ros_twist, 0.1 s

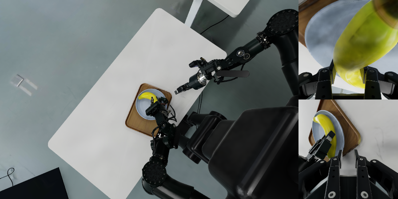R 333 -86 108, 27 51 -81, -38 -72 -58, 28. L 408 32 37, 52 -34 -78, 20 94 -28, 41. Camera 375 137 909, 7 -10 -99, -78 -63 1

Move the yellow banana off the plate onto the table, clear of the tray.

right_twist: {linear: {x: 0.000, y: 0.000, z: 0.000}, angular: {x: 0.00, y: 0.00, z: 0.00}}
right_gripper: {position: 0.028}
left_twist: {linear: {x: 0.000, y: 0.000, z: 0.000}, angular: {x: 0.05, y: -0.01, z: 0.03}}
left_gripper: {position: 0.000}
